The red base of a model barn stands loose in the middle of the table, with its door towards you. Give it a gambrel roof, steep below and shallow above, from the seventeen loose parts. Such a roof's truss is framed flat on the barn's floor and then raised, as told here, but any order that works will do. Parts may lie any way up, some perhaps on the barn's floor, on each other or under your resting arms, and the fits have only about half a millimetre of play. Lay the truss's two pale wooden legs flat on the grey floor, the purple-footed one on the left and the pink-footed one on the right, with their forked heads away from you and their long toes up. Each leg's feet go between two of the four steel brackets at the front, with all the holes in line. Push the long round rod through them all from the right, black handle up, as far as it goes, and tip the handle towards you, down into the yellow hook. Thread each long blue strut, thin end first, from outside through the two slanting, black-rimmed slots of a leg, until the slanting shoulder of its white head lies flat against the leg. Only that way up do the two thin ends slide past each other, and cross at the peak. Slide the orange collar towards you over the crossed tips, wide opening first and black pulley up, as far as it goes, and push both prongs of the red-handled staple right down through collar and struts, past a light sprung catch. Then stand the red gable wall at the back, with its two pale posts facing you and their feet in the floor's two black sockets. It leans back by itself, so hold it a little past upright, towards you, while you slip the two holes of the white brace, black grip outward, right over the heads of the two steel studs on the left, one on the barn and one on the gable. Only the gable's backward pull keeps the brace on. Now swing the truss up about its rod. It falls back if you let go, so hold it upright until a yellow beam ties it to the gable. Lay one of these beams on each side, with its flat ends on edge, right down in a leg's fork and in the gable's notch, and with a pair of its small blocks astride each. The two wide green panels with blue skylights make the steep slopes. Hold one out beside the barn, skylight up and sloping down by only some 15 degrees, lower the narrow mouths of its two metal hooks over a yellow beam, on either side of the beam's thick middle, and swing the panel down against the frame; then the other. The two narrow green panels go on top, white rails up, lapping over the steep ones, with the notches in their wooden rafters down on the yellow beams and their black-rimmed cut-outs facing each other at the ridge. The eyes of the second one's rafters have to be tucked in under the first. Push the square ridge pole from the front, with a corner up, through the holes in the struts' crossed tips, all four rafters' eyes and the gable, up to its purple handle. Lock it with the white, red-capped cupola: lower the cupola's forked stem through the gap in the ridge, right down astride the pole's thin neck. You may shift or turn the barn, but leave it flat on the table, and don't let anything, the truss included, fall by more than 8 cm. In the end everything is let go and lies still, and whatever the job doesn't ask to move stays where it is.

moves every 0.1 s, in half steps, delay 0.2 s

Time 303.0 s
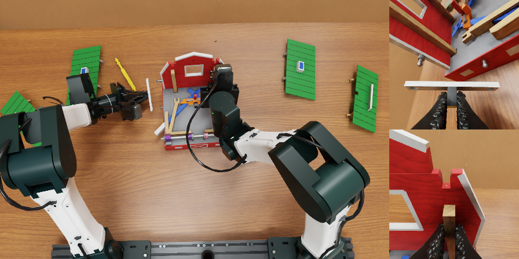C569 R514663354492519598600500508010 L462682347584533544505575435009

R503500492 L519498500506500502492
R503502492 L513498498
R502502494 L509498499
R502502494 L506496502
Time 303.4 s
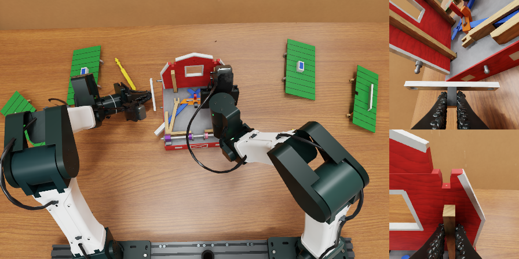C569 R514663354492518598600500508010 L465682347584532544504577436009

R501500496 L506496502
R501502496 L506496502
L506496502
R501502496 L504494501
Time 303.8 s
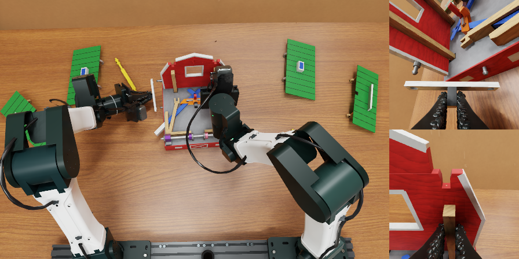C569 R514663354493518598600500508010 L465682347584532544504577436009

L501494503
L499494502
L499492502
L499494502
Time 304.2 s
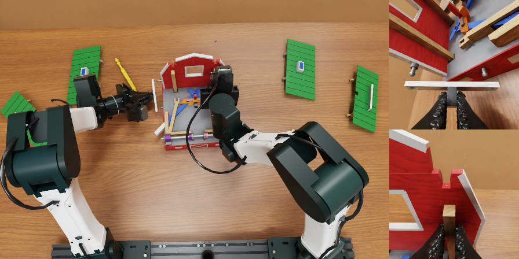C569 R514663354492518598600500508010 L465683347583533544504577436009

L500496500
hold
hold
hold
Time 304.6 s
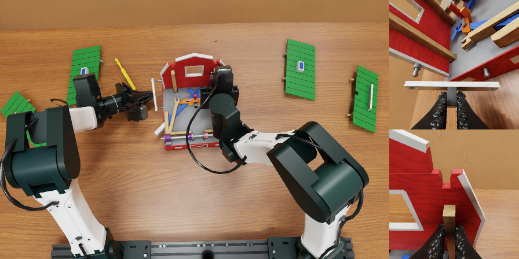C569 R514663354492518598600500508010 L465682347583532545504577436009

hold
L503500499
L503498499499502497492
L504498499
L504498499
L507498498
L507498498
L507498498
L504496499501500496492
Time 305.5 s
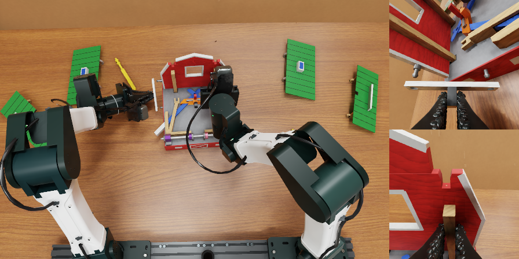C569 R514663354492517598600500508010 L466682347584532544504577436009

L504496499
L505500498
L505500498
L503500497
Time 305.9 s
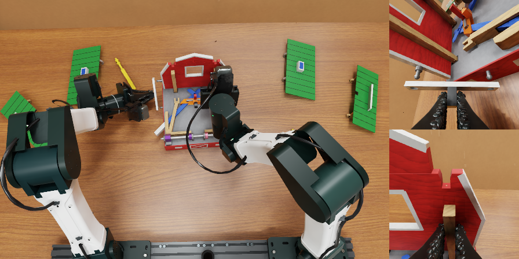C569 R514663354492517598600500508010 L466681347584531545505578437009

hold
hold
hold
hold
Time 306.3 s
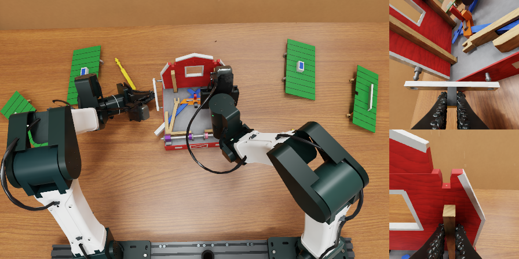C569 R514663354492517598600500508010 L467681347584531545505577437009

hold
hold
L502502501
L504506501
L504506501
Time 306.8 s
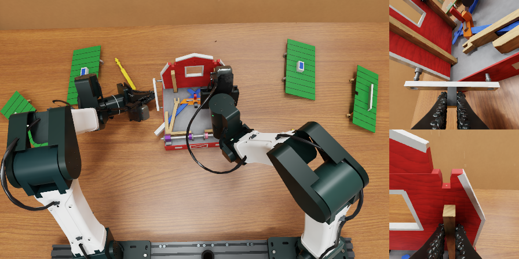C569 R514663354492517598600500508010 L467681347584531545505578437009

L506506500
L506508500
L506508500
L508508501
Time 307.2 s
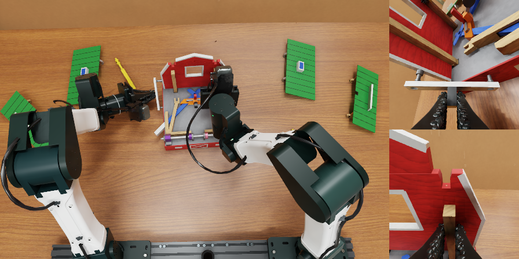C569 R514663354493517598600500508010 L468681347584530545505578438009

L510508501
L513508500
L516506502
L517504500
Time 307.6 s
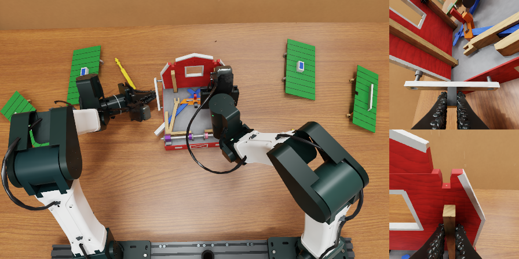C569 R514663354493517598600500508010 L468681347584530545505578438009

L522502499498504499492
L520502498
L520502498
L518502498
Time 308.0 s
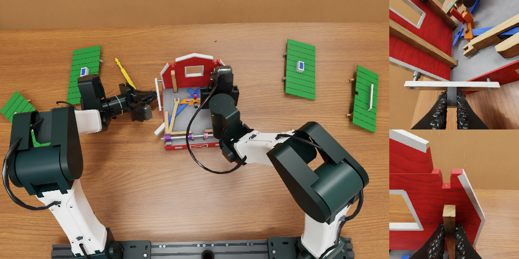C569 R514663354493517598600500508010 L468681347584530545506577437009

L518502498
L518502498
L518502498
L515502499
L509500499
hold
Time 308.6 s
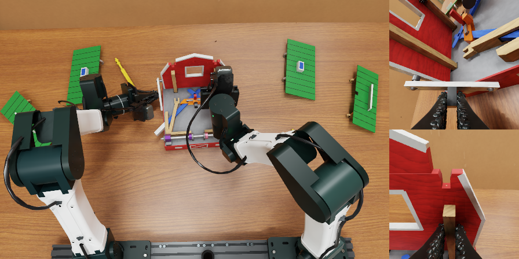C569 R514663353493517598600500508010 L470681347584531545505577437009

hold
hold
hold
hold
R501498503
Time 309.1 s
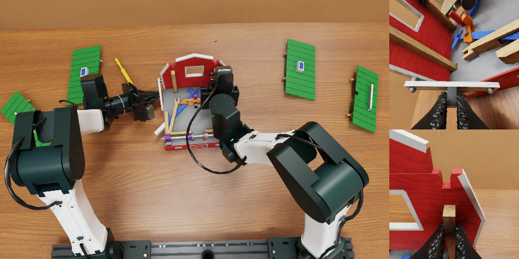C569 R514663353493517598600500508010 L470681347584531544505577437009

R504496506497502501491
R504496508496502501491
R503496510496500501491
R500496511496500501491
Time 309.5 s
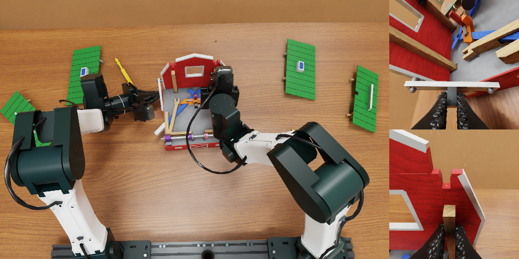C569 R514663353493519598600500507010 L471681347584531544505577437009

R502496513494500500491
R502494513
R502494513
R500496511500500500515
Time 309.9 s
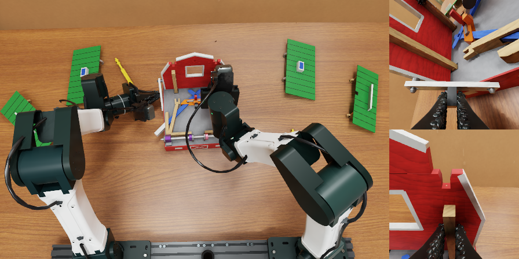C569 R515663353494521598600500507010 L471681347584531544505577437009

R500496511500500500515
R502494511500500500511
R511488517
R513488517
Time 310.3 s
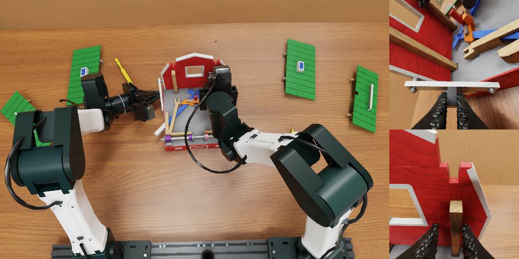C569 R513664353491523597600499509024 L471681347584531544505577437009

R509486516504504501500
R507486515 L496500501500498500492
R507488511 L489502502
R506496506 L489502502
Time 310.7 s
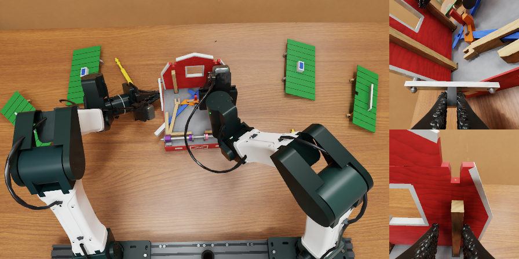C569 R513664353491523597600499509024 L471681347584531544505577437009

R506496506 L491500501
R506496506 L491500501500496500515
R504496506 L491500501500496500515
R505498504 L489502502499496502511
R501506498 L489506500496496501500
